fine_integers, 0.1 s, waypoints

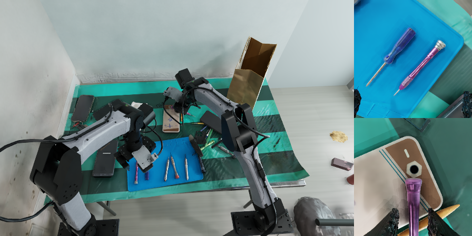R 506 -37 26, 26 29 -92, 87 -49 9, 29. L 226 134 88, -19 0 -98, -62 77 12, 93. Camera -109 5 864, 56 -3 -83, -6 -100 0
50569,-3728,2609,-25461,-15194,-5809,2926,22566,13376,8797,9948,-27847,-958,9340

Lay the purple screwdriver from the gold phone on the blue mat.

50552,-3871,2631,-25513,-15109,-6076,2976,22062,20742,11919,13473,-27173,-633,9369
